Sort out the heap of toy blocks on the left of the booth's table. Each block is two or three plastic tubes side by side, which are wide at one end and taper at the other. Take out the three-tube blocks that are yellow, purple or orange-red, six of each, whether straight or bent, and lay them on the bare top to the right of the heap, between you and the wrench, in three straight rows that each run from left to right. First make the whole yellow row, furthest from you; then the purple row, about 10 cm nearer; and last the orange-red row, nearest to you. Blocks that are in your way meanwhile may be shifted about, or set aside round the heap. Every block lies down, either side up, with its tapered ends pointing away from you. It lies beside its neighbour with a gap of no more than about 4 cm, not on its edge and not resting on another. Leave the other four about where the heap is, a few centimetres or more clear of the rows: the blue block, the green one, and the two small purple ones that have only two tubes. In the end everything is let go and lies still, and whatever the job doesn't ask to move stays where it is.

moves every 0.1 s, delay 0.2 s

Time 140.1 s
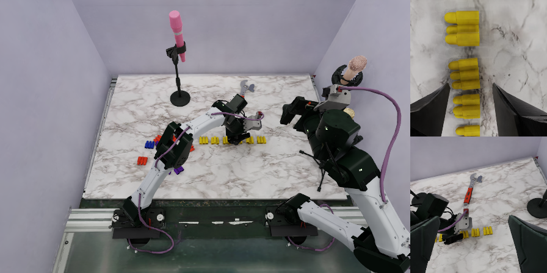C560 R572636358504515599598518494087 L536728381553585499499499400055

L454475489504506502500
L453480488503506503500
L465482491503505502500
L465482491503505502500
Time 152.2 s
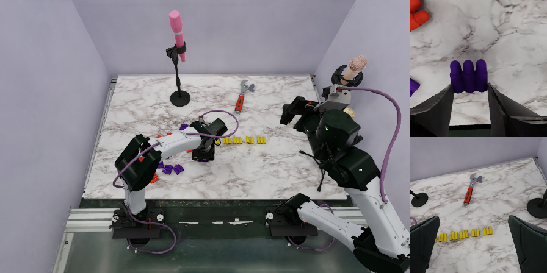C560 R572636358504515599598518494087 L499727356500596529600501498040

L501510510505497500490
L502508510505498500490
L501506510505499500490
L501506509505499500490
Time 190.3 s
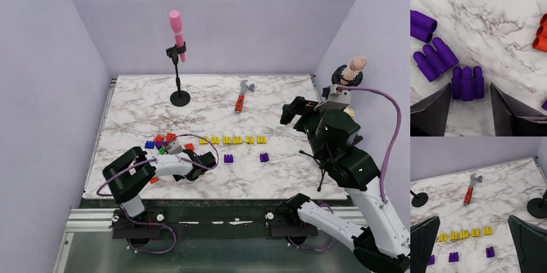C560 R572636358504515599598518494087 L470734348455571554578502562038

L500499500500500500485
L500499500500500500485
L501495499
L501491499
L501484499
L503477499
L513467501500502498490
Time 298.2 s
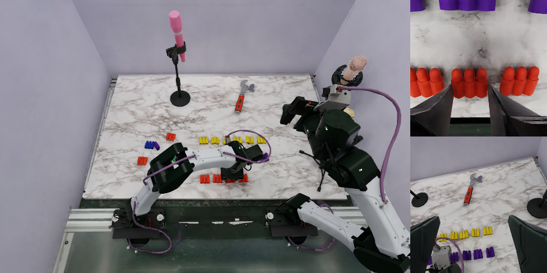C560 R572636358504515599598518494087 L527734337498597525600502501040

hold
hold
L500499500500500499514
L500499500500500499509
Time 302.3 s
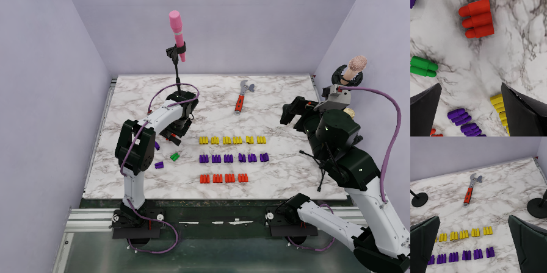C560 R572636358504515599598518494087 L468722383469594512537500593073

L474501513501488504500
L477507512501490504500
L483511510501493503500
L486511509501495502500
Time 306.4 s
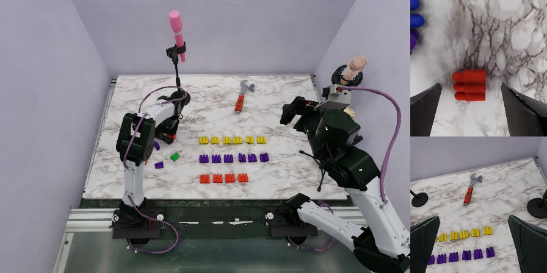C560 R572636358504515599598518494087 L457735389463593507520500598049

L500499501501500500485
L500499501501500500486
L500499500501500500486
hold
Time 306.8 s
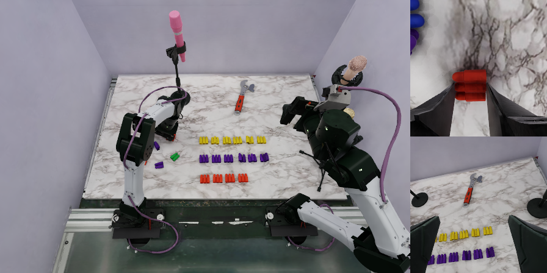C560 R572636358504515599598518494087 L457735389463592508520500598036

hold
L500495500
L500491500
L500484500
L500477499
L505466497499503499490
L510458495498506498490
L520461488495513497490
L529469481492520495490
L537480474489525494490
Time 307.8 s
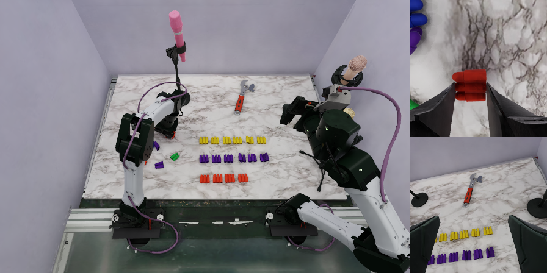C560 R572636358504515599598518494087 L458727391463592509522500597036

L540487472488527493490
L539489475488527492490
L539489477489527492490
L538489478490528491490
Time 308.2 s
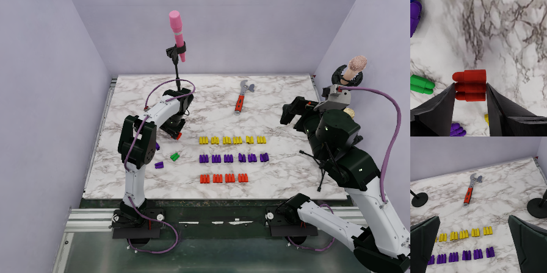C560 R572636358504515599598518494087 L467724384467594508545508589036

L538492478490528491490
L537494477490528491490
L538494478490528491490
L538494479491529491490
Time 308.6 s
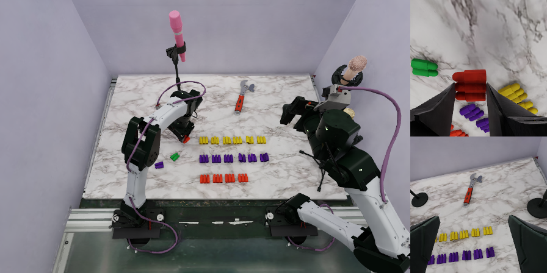C560 R572636358504515599598518494087 L477723379475596509567511574036

L538496480491529491490
L536498479491529492490
L536500480491529492490
L536502480492529492490
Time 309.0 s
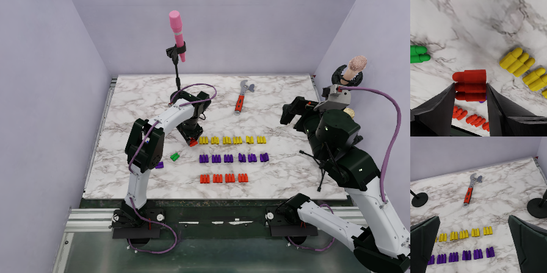C560 R572636358504515599598518494087 L486721375483598510584510553036

L536504480492530492490
L536505480492530492490
L538505483493530492490
L538504484495530491490
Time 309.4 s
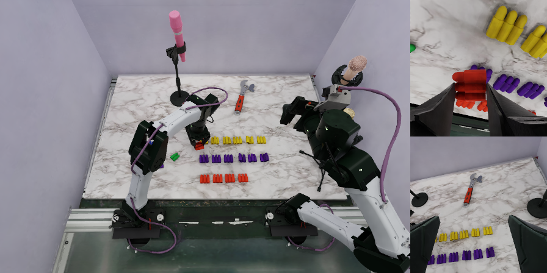C560 R572636358504515599598518494087 L494720369489599508596508528036

L538504483495530491490
L538504483496530491490
L539504484496529491490
L540504485497529490490
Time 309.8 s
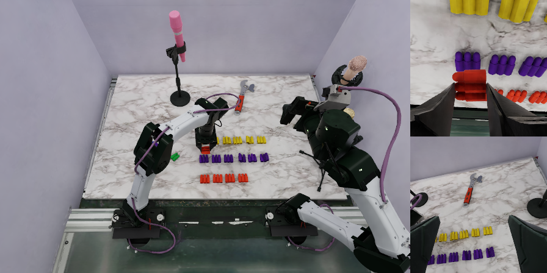C560 R572636358504515599598518494087 L502720364496600507600504501036

L540505485498530490490
L540504484498530490490
L541504485499530490490
L542504485499530490490
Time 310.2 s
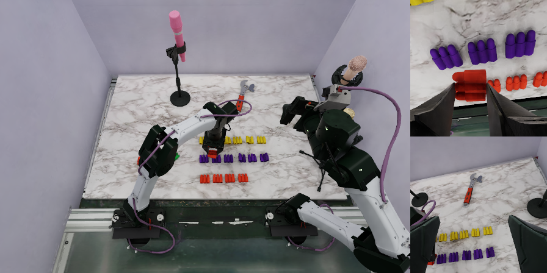C560 R572636358504515599598518494087 L511720360503600507597499474036

L541504485500530490490
L541504484500530490490
L542504484501530489490
L543503484501530489490
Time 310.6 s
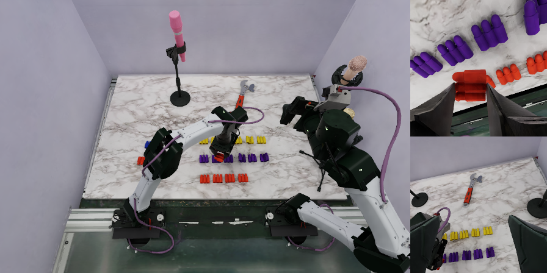C560 R572636358504515599598518494087 L519721356510599507586495449036

L544503484502530489490
L544503483502530489490
L545503483503530489490
L545503482503530489490
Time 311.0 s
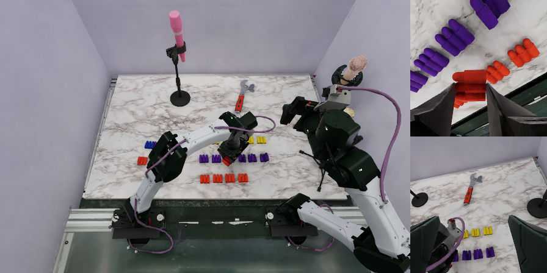C560 R572636358504515599598518494087 L528720351518598507569493428036

L546503482504530488490
L547503482504530488490
L548503481505530488490
L550504481505530488490
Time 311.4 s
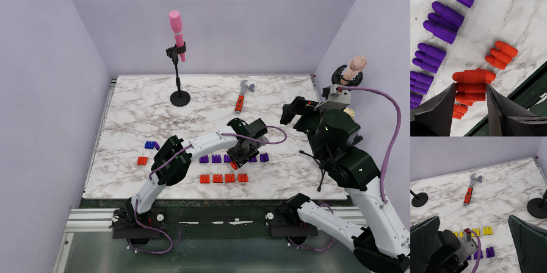C560 R572636358504515599598518494087 L537721347525597507547494412036

L550506480506529488490
L547508481505527489490
L544510482505525489490
L539512486504521490490
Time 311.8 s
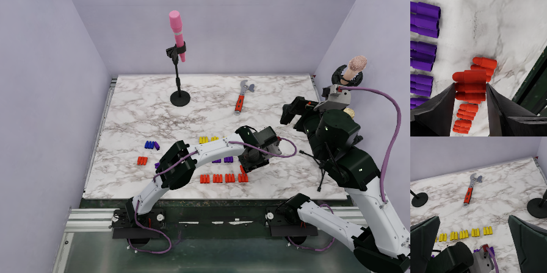C560 R572636358504515599598518494087 L547722342532594506523499403036

L535515488503518490490
L528518491500513492490
L521521493499509493490
L515522492497507495490
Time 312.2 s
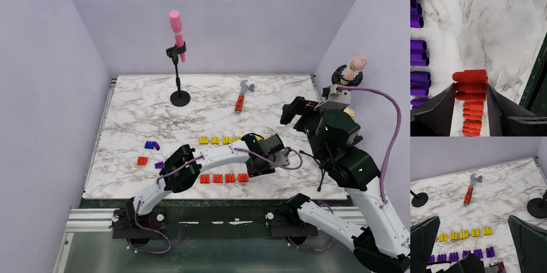C560 R572636358504515599598518494087 L554724340538592507508504400036

L512523491496505497490
L513520491496505496490
L513518492496505496490
L511519491496505497490
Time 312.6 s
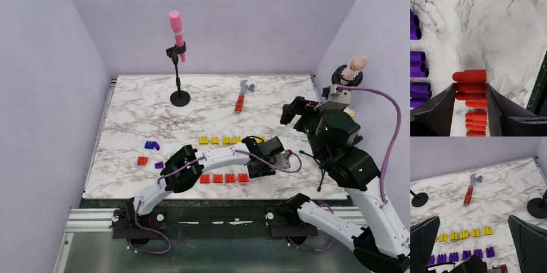C560 R572636358504515599598518494087 L555727340539592507506505400036

L511519490495504497490
L510519490495504497490
L510520490495504497490
L510517490495504497490
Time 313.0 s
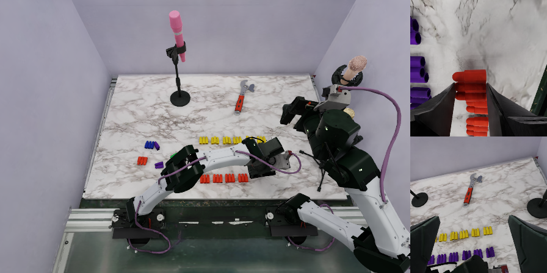C560 R572636358504515599598518494087 L556729340540591507506505400036

L510515490495504497490
L510513490495504497490
L509512490495504497490
L509512490495504498490
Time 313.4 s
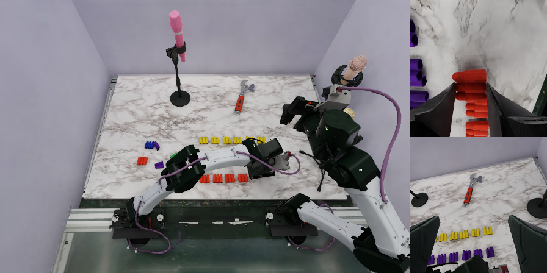C560 R572636358504515599598518494087 L556730340540591507505505400036

L508512490495504498490
L507511491496503498490
L506506493497503498490
L505501495
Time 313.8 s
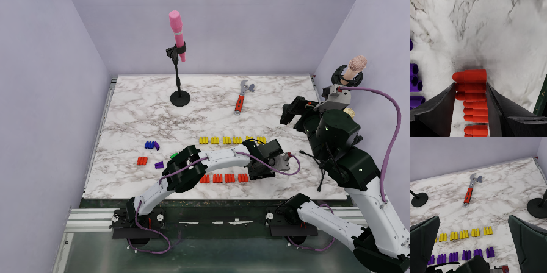C560 R572636358504515599598518494087 L557733339541591504504502400036

L504498497
L501499499
hold
hold
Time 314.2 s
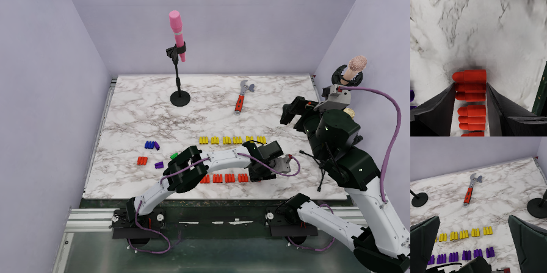C560 R572636358504515599598518494087 L558734337543590501502500400036

hold
L499499501
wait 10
L499499501501499500517
L499499501501499500517
L499499500500499500515
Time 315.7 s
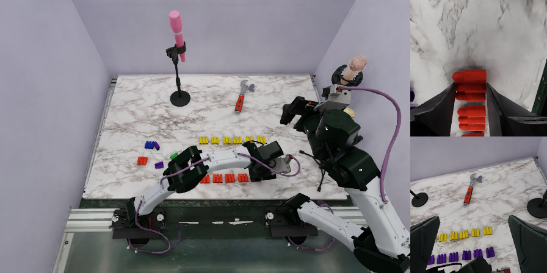C560 R572636358504515599598518494087 L558734337543590501502501400037

hold
L502491500
L504483501
L501470501499499500500
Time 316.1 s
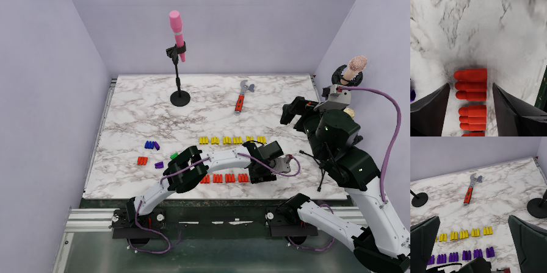C560 R572636358504515599598518494087 L558733338542591502502501400051

L498459502499498500500
L481467502496491504522
L465473503493484507522
L455478505491478508515
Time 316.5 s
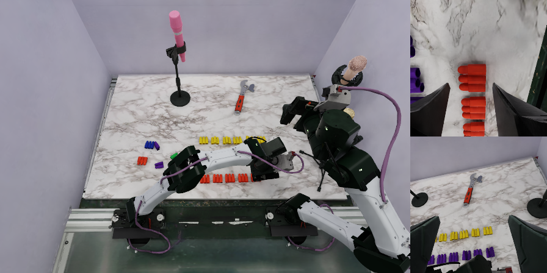C560 R572636358504515599598518494087 L557727337540592501504500400065

L451477508491474507500
L452477511492472506500
L455481511492471506500
L458485508493471507500
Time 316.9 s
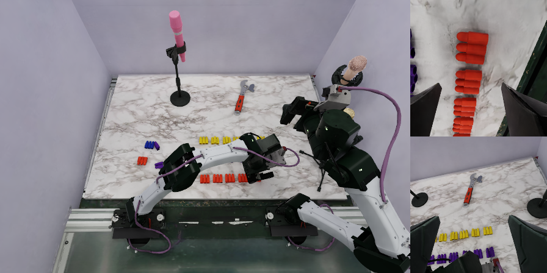C560 R572636358504515599598518494087 L546725338532595501523494403073

L458488506493472507500
L458489506494472508500
L458488506495471507500
L459487507496471507500
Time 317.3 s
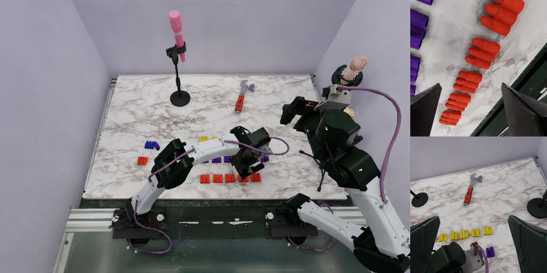C560 R572636358504515599598518494087 L534724340523597501547490412073

L459487507496470507500
L460487507497470507500
L460489507497470508500
L459490506498470508500
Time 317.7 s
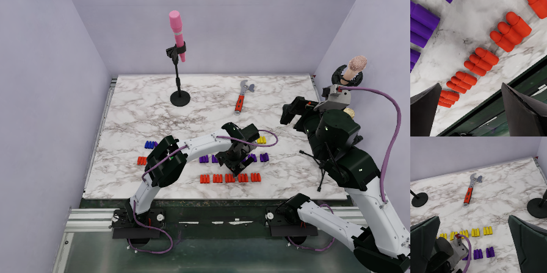C560 R572636358504515599598518494087 L523724342514599501569491428073

L459490505499471509500
L459490505500471509500
L459489505500471509500
L459490505501470509500
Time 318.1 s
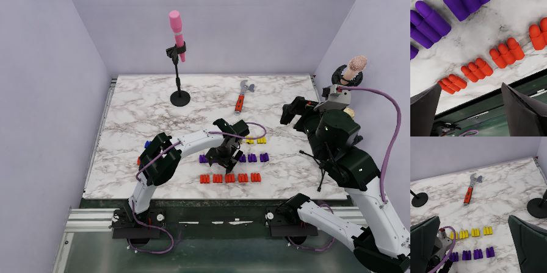C560 R572636358504515599598518494087 L513724344506600502585496448073

L458491505501470509500
L458491505502470509500
L458491505503470509500
L458491505504470510500
